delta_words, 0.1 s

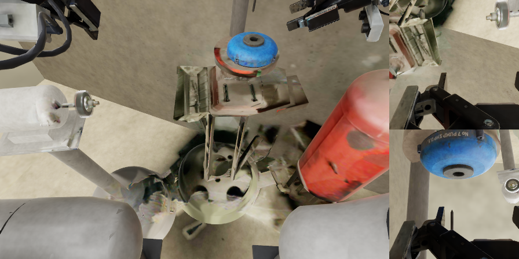R 228 285 565, -80 53 27, -32 0 -95, 88. L -238 223 402, 1 87 49, -100 -2 7, 88. Camera 1472, -2 80 61, 100 3 0

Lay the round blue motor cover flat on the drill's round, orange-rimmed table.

R right 2 down 1 away 4 tipaway 0 close 1
